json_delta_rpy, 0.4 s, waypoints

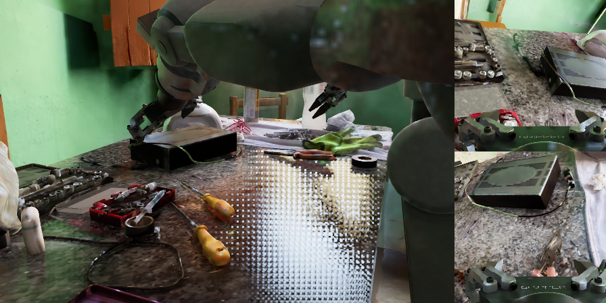R 396 -248 126, 56 49 -67, 34 -87 -36, 95. L 451 249 152, 71 -40 -57, -20 -90 38, 102. Camera -121 749 304, 61 -75 -25, -77 -63 0

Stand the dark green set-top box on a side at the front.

{"right": {"position": {"x": 54.1, "y": 10.2, "z": 0.5}, "rotation": {"roll": 5.9, "pitch": 1.6, "yaw": -4.3}, "grip": 1.00}, "left": {"position": {"x": 44.2, "y": -21.8, "z": -5.1}, "rotation": {"roll": -5.3, "pitch": 2.7, "yaw": 0.6}}}
